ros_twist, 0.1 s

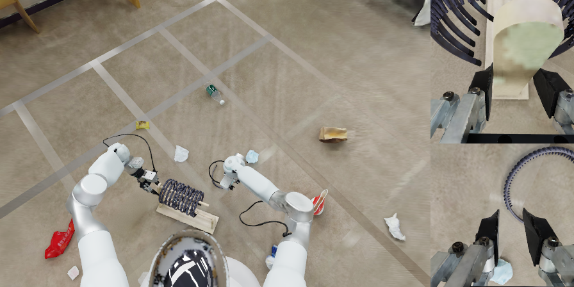R 554 -135 97, 13 -4 -99, 51 86 3, 23. L 456 232 164, -33 -56 -76, -93 34 16, 38. Camera 57 -30 1510, 45 0 -89, 3 -100 2

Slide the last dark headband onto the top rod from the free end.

right_twist: {linear: {x: 0.004, y: -0.007, z: -0.010}, angular: {x: -0.10, y: 0.03, z: 0.06}}
right_gripper: {position: 0.023}
left_twist: {linear: {x: 0.000, y: 0.000, z: 0.000}, angular: {x: 0.00, y: 0.00, z: 0.00}}
left_gripper: {position: 0.000}
